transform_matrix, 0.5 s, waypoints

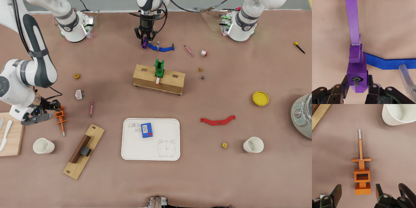R 561 -532 108, -6 -2 -100, 31 -95 0, 59. L 103 -74 37, 49 -11 -86, 24 97 1, 32. Camera 852 20 1050, -33 -2 -94, -1 100 -2
right matrix: 0.948 0.312 -0.058 0.561 0.311 -0.950 -0.017 -0.532 -0.060 -0.002 -0.998 0.108; gripper: 0.059
left matrix: -0.835 0.240 0.494 0.103 0.213 0.971 -0.113 -0.074 -0.507 0.011 -0.862 0.037; gripper: 0.032

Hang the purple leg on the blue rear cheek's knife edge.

right matrix: 0.949 0.311 -0.057 0.561 0.311 -0.950 -0.016 -0.532 -0.059 -0.003 -0.998 0.108; gripper: 0.060
left matrix: -0.841 0.245 0.481 0.102 0.213 0.969 -0.121 -0.075 -0.496 0.001 -0.868 0.036; gripper: 0.000
